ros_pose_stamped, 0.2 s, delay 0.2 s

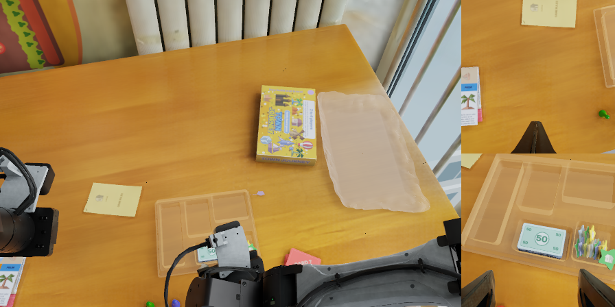R 222 38 94, 71 15 -69, 13 -99 -9, 59. L 295 304 221, 35 -9 -93, -27 -96 0, 0. Camera -34 85 835, 54 -14 -83, -25 -97 0
right_pose: {position: {x: 0.2224, y: 0.0378, z: 0.0943}, orientation: {x: -0.918, y: -0.043, z: -0.388, w: 0.065}}
right_gripper: {position: 0.0588}
left_pose: {position: {x: 0.2950, y: 0.3042, z: 0.2211}, orientation: {x: 0.974, y: -0.136, z: 0.182, w: 0.023}}
left_gripper: {position: 0.0000}

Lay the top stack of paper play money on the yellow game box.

right_pose: {position: {x: 0.2461, y: 0.0457, z: 0.0791}, orientation: {x: -0.974, y: 0.012, z: -0.220, w: 0.061}}
right_gripper: {position: 0.0594}
left_pose: {position: {x: 0.2948, y: 0.3042, z: 0.2213}, orientation: {x: 0.973, y: -0.136, z: 0.183, w: 0.024}}
